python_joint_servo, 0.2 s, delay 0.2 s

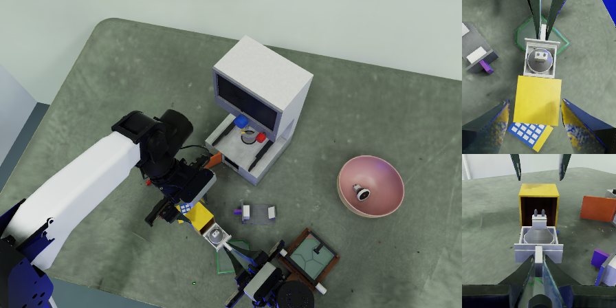R joints 48 116 27 78 -12 -3, 265 41 60, 48 85 -23, 87 -50 -1, 6. L joints -18 110 93 -76 27 98, 316 125 119, -22 -41 -89, -91 41 4, 47. Camera 159 7 787, 40 10 -91, 24 -97 -1
right.servo_j([0.837, 2.025, 0.466, 1.358, -0.211, -0.054])
right.gripper.move(0.006)
left.servo_j([-0.311, 1.928, 1.620, -1.324, 0.463, 1.706])
left.gripper.move(0.047)

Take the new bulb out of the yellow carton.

right.servo_j([0.837, 2.027, 0.467, 1.358, -0.211, -0.054])
right.gripper.move(0.000)
left.servo_j([-0.517, 1.803, 1.565, -1.232, 0.208, 0.677])
left.gripper.move(0.018)
